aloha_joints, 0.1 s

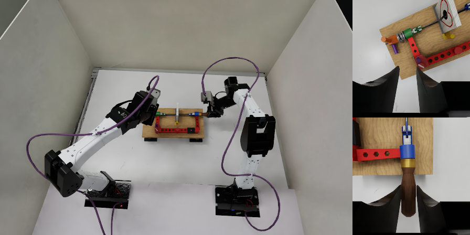R joints 6 119 96 -63 -45 -83, 394 -169 99, -2 71 -70, 100 2 -1, 26. L joints -37 79 71 -40 -13 -9, 310 119 201, 64 -21 -74, -36 -93 -4, 30. Camera -108 -23 984, 47 2 -88, 5 -100 0
[-0.645, 1.380, 1.238, -0.692, -0.227, -0.162, 0.35, 0.105, 2.072, 1.672, -1.107, -0.779, -1.454, 0.30]

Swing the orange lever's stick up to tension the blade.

[-0.637, 1.392, 1.231, -0.620, -0.170, -0.141, 0.35, 0.111, 2.074, 1.675, -1.105, -0.779, -1.444, 0.16]
